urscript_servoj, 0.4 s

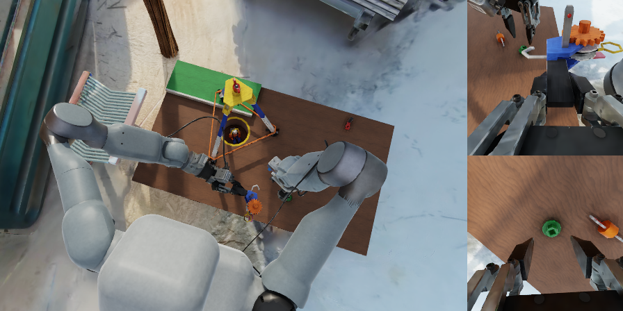R joints -134 -77 43 104 110 -26 1, 339 -242 208, -9 -15 -98, 87 -49 0, 48. L joints -14 -47 99 -102 -60 -11 21, 283 -62 285, -12 -86 -49, -99 6 14, 24. Camera 115 -83 1541, 23 7 -97, 30 -95 0
servoj([-2.3444, -1.3376, 0.7451, 1.8067, 1.9260, -0.4473, 0.0172]) # right
rq_move(133) # right
servoj([-0.2451, -0.8199, 1.7208, -1.7838, -1.0411, -0.1979, 0.3579]) # left
rq_move(195) # left

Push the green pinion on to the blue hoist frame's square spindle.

servoj([-2.3758, -1.3372, 0.7523, 1.7826, 1.9745, -0.4555, 0.0502]) # right
rq_move(131) # right
rq_move(255) # left
